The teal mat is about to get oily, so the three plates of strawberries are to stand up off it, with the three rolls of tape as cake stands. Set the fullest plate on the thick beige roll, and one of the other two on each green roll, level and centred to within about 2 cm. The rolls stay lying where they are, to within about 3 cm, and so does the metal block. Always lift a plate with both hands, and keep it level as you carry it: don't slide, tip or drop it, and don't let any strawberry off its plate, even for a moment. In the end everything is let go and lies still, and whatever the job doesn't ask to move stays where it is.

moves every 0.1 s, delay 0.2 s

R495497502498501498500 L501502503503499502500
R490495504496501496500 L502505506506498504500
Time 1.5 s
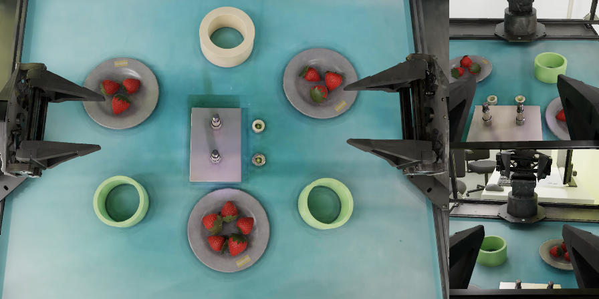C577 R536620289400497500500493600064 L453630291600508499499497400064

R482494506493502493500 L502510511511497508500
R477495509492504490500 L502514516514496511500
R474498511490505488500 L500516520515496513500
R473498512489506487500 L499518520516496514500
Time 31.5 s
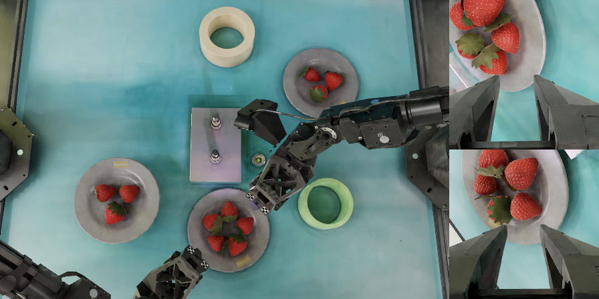C577 R512677266460583460557556560026 L484680244539581543440558444025

R512553507499502493500 L512515495499502495500
R511550506499503493500 L511510496498501495500
R510540504499503494500 L510501497498501495500
R507532501499503495500 L510498498498501495500
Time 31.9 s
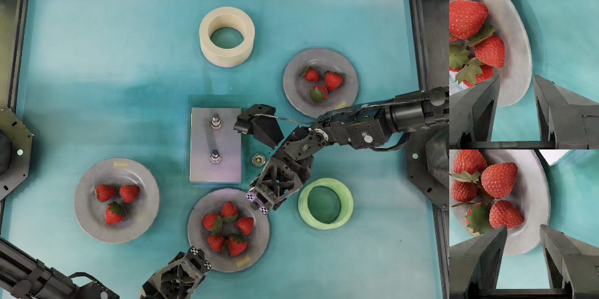C577 R513686267462583460557556560026 L485688243539581544440559445025

R506528499499502495500 L511497500498501495500
R503523496499501495500 L512495503498501496500
R500518494500501496500 L514492505498501496500
R499514494 L513488503498501495500
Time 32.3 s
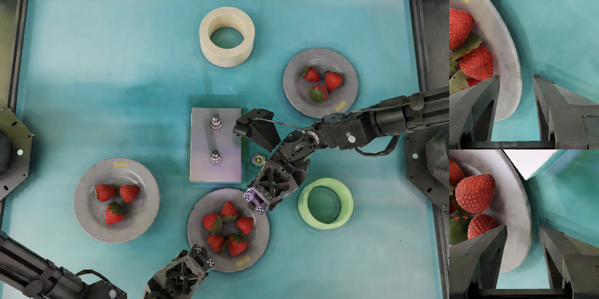C577 R513692267461583460559555559026 L486692244539581543441559445025

R501513495 L512488502499501496500
R502514496499500497500 L510489503499501497500
R503514497499500497500 L510489502499501496500
R503513498500500497500 L510489503498500496500
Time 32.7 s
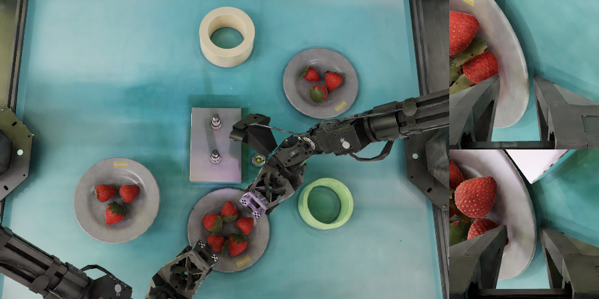C577 R511694266462584461559555559026 L488693246540581543441559445025

R506516499500500496473 L508492502498500497475
R509518500500500496473 L507493501498500497475
R510517499499500496487 L508492502499500496488
R512519497500499495488 L508493502499499496488
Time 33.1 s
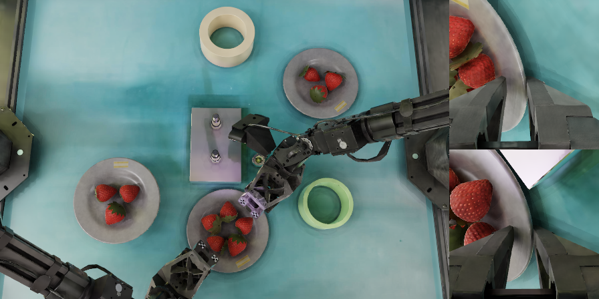C577 R511695266461583461559555559013 L488694245540581542440558445013

R512518497500499495488 L508493503499499496488
R511518498500499495490 L508492503499499497490
R512518498500499495490 L508493503499499497490
R512518498500499495490 L508493502498500497490
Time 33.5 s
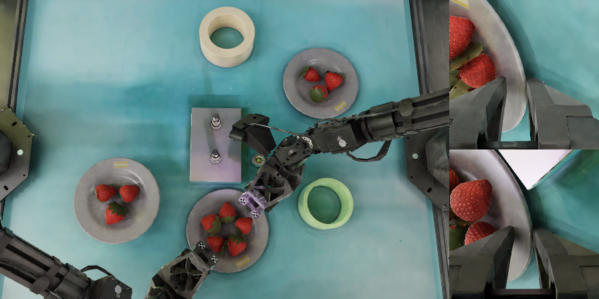C577 R511695266460583461559556558013 L488694245540581543440559445013

R512518498500499495490 L508493503498499497490
R512518497500499495490 L508492503498499497490
R512518498500499494490 L508492502498499497490
R512518497500499494490 L508493503498499497490
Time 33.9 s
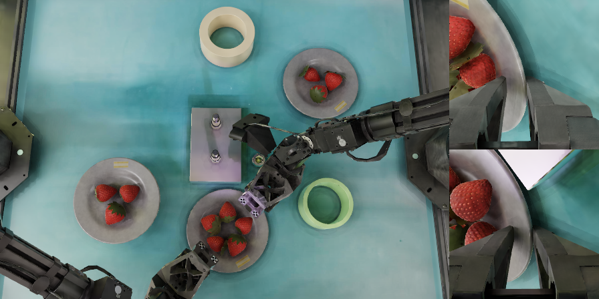C577 R511695266460583460559556558013 L488694245541581543440559445013

R511518498500499494490 L508493503498499497490
R512518498500499494490 L508492503498499497490
R512518498500499495490 L508492504499499497490
R511518498500499495490 L508492503498499497490
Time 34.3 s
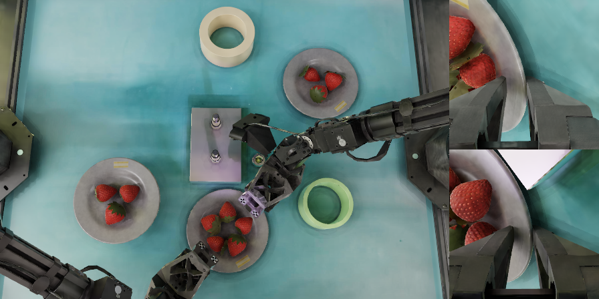C577 R511695266460583460559556558013 L488694245541581543440559445013

R512518498501499495490 L508492503498500497490
R512518497501499495490 L508493503498499497490
R512519498501499494490 L508493503499499497490
R500500500500500500490 L500500500500500500490
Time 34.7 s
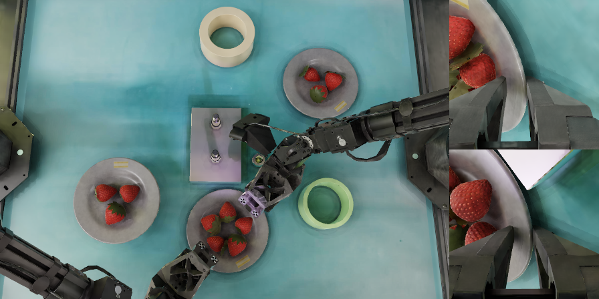C577 R511695266460583460559556558013 L488694245541581543440559445013

hold
hold
R501502500 L502498500
R501502500 L502498500
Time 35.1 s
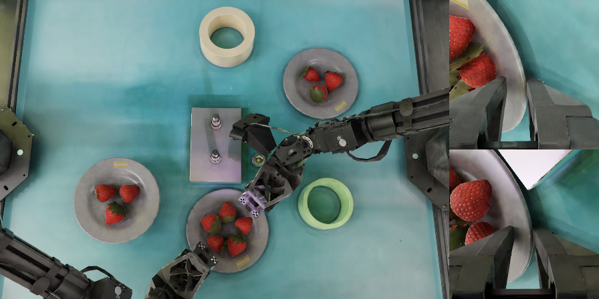C577 R511695266460583460559556558013 L488694245541580543440559446013

R501498500500499499490 L505485498497499497490
R501493499 L508471496495499494490
R500481500 L508459497495499494490
R498470500 L508448498495499494490
R497459506 L507437503495499494490
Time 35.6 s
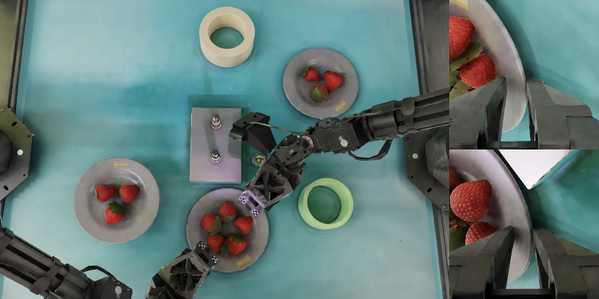C577 R511693266461583461560555558013 L488693245541580544440559446013

R498453511 L507430509495499494490
R499452523501500500490 L505433523496500495490
R499455531 L503438533496501495490
R499469536502503501490 L502454541497503495490
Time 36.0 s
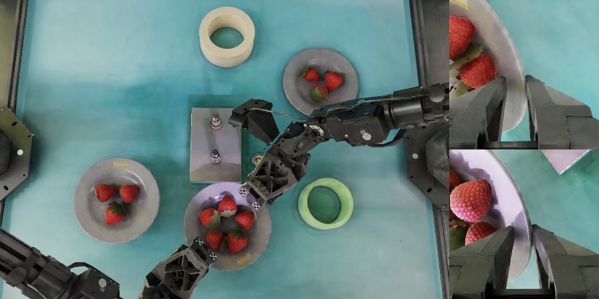C577 R511677269461583460560556557013 L487676249541581543440559446013

R499480537501504501490 L502466542497504495490
R499488531500504500490 L503474536497504495490
R500494531500506500490 L502479537497505495490
R501498532500507500490 L501483539498507495490
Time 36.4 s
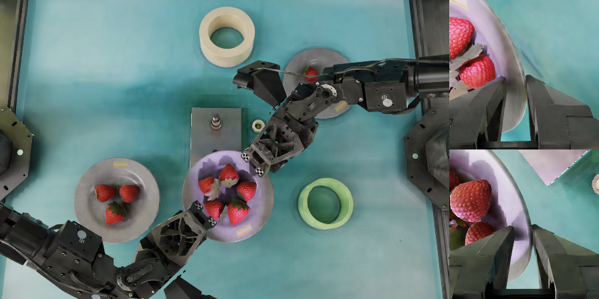C577 R511669281460583462562555555013 L487669261542581540437558448013

R501500530500507500490 L502485537498507495490
R503501530500508500490 L502486538498507495490
R503501530500509500490 L502486538498509495490
R504502528500509500490 L503486537498508495490
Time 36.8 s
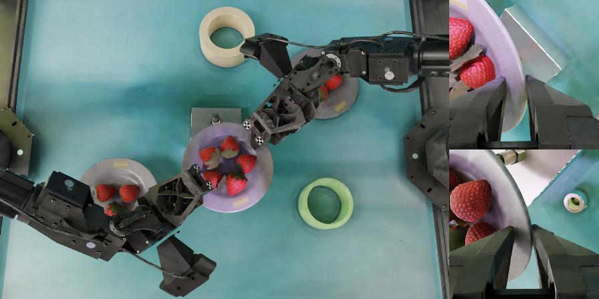C577 R512668292457584466567555550013 L486668274545582536433558453013

R503502527500509500490 L503487537498509495490
R503502527500510499490 L502487538498509495490
R502501526500510500490 L502487536498509495490
R501501527500510500490 L502487537498509495490
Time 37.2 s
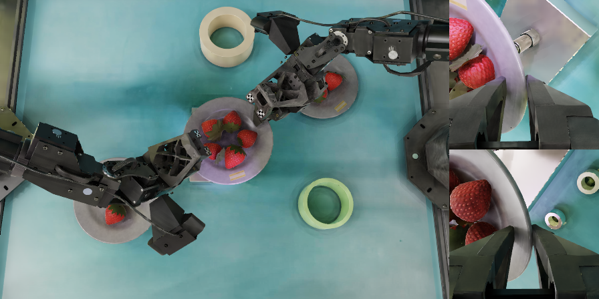C577 R513668302454584471572555543013 L485668287548582530428557461013

R500501528499511500490 L502487538498509495490
R499502527500510500490 L502488536499508495490
R498502527500510500490 L502488537499508494490
R497502528500511500490 L502488538499509495490
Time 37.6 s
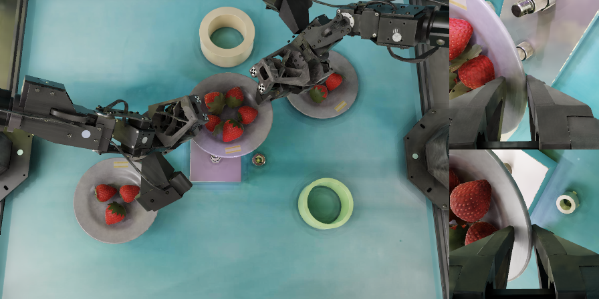C577 R514668312450584477577555533013 L485668301552583523423556470013

R497502526500509500490 L502488532498506495490
R496502526500508500490 L504487532498506494490
R497502527500509500490 L506487534498506495490
R497503525500508500490 L508487531499504495490
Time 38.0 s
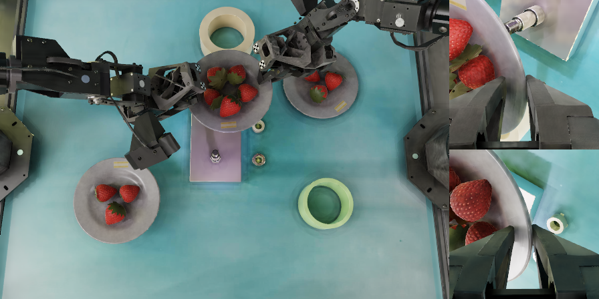C577 R515667321448584483580555524012 L484668313554582515420557480013

R497503526500507500490 L508486532499504495490
R496503529499508500490 L507486535499505495490
R496502529499508500490 L506486536499505495490
R496502531500507500490 L507486537500505495490
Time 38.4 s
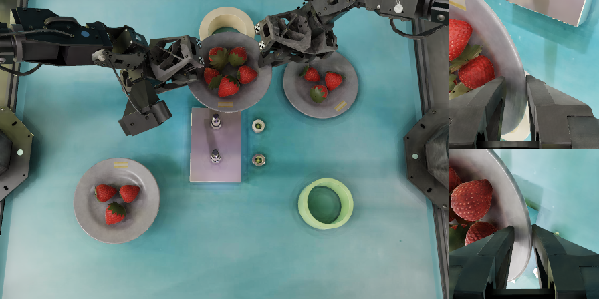C577 R515667329446584488582555517012 L484668325556582509419557487013

R496503532500507500490 L508486538500504495490
R496504532500507500490 L507486537500504496490
R495506533499506500490 L507487538500503496490
R495508533499504500490 L508489537500502496490
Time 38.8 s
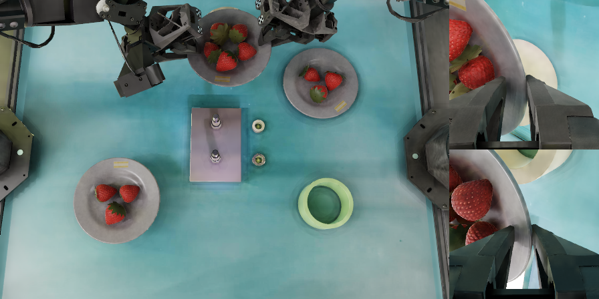C577 R515667340446584494583555510012 L484669338557582504418558493013

R495507531499503500490 L508490534501501495490
R495506519 L508487521501500495490
R495511514 L508491515501500496490
R495515511 L509495513501500496490
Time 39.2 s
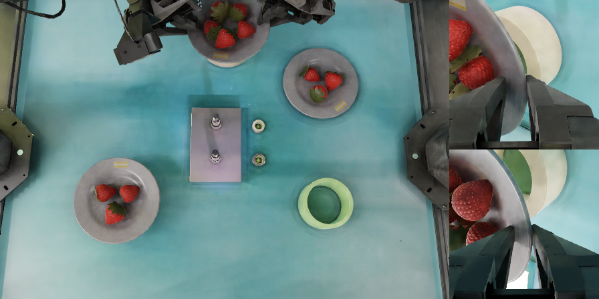C577 R515669351445584496583555505012 L484670350558581501419558496013

R496516511 L509496512501500496490
R495514509 L509494510502500496490
R495510506 L509489508502499496490
R496510503 L508489504502500497490
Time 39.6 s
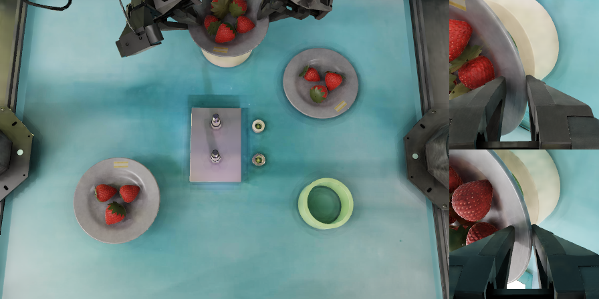C577 R515672355445584496584555504012 L484674354558581499419558495013

R497510500 L508490502502500497490
R497512498 L508491501502500497490
R498513498 L507493500502500497490
R499515495499500499490 L507494498501500497490
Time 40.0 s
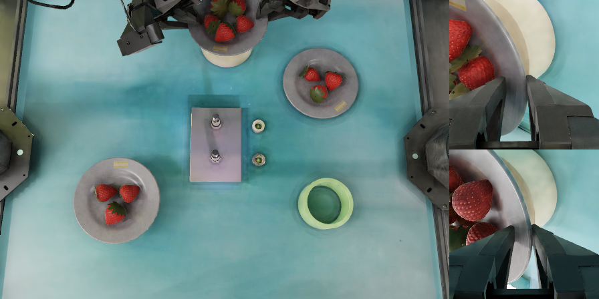C577 R515674357445583496583555504012 L483676355558581500419558495013

R499513494 L507493497501500497490
R498511494 L507490497501500497490
R498510494 L506489497
R499509494 L506489497
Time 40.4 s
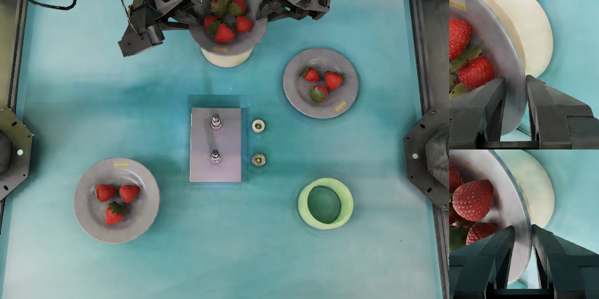C577 R515676357445583497583555505012 L484678356559581500419559495013

R499509494 L506489497
R499509495 L506489497
R499509495 L506488497
R499509495 L506488497
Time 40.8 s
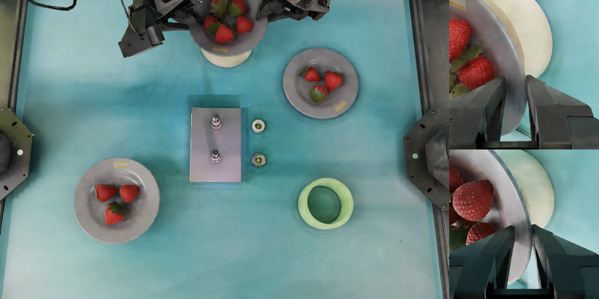C577 R515676357445583497583555504012 L484678356559581500419559495013

R499509494 L506488498
R499509495 L506488497
R499508495 L507488498
R499507495 L507487498
R499507495 L507487498
R499507495 L507487498
R499507495 L507487498502500498490
R499507495 L506488499
R499507495 L506488498
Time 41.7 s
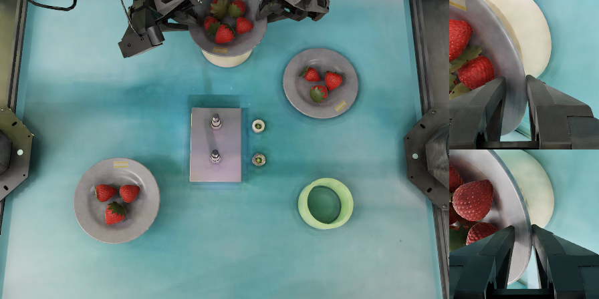C577 R515676357445583497583555504012 L483678355558581500419558495013

R499506495 L506488498502500497490
R499506495 L507487498502500497490
R499506495 L507487498501500497490
R500505495 L507487498501500497490
R499506495 L507487498501500497490
R500506496 L507487498502500497490
R499506495 L507487498502500497490
R500512494 L505493496501500498490
R501516494 L504499494500500498490
R501518493 L503503494
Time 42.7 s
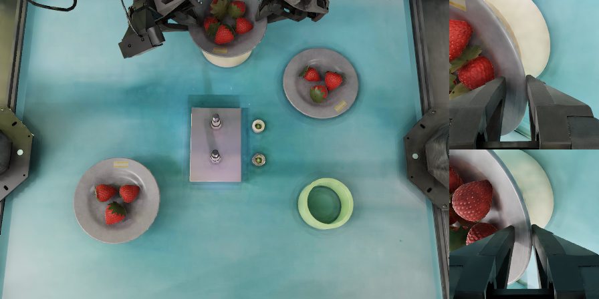C577 R515677357445583497583555504012 L483678355558581500419558495013

R502518494 L504504496
R503515495 L504501497
R503513496 L504498498
R503512497 L502498499
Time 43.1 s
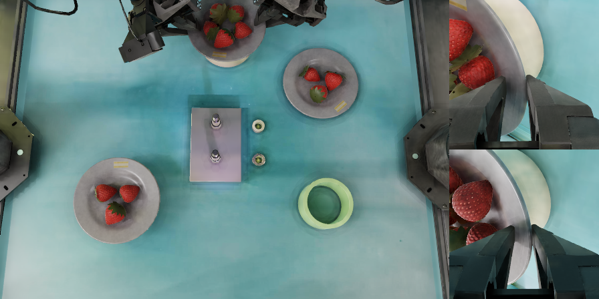C577 R514680356444583497583556504012 L483681354558581500419558495013

R503510498 L502496500
R504509498 L501494501
R504508498499500498519 L501493501501500499519
R505506499499500498519 L500492502501500498519
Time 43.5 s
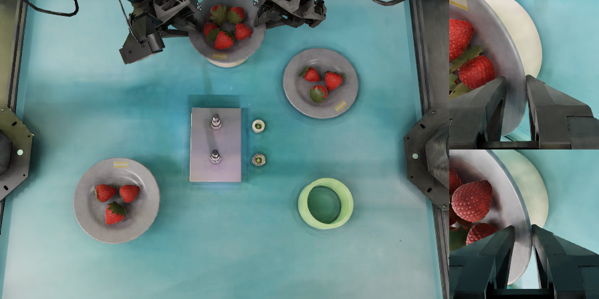C577 R515681356444583497583556505012 L483682354559581500419559495013

R506503499499500499514 L498489503501500498515
R507499501500501499500 L496487503
R508500501 L496487504502500498500
R507498502 L495489505503499498500
